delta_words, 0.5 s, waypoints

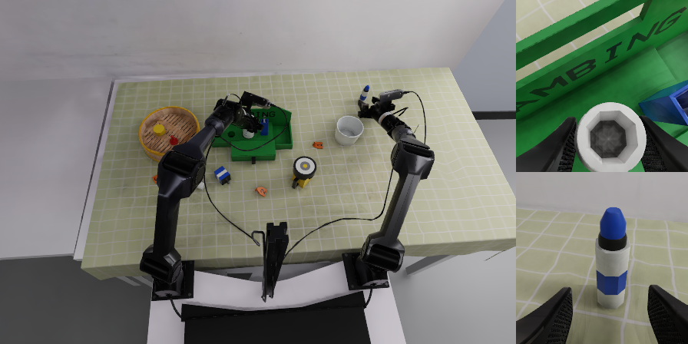R 434 952 845, -26 33 91, 96 -1 28, 53. L -30 903 696, 25 86 44, 88 -1 -48, 42. Camera 991, 0 88 48, 100 0 0

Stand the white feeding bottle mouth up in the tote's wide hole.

R left 2 down 7 away 15 tipnear 1 tipleft 1 open 1 L left 3 down 12 away 1 tipaway 0 close 42
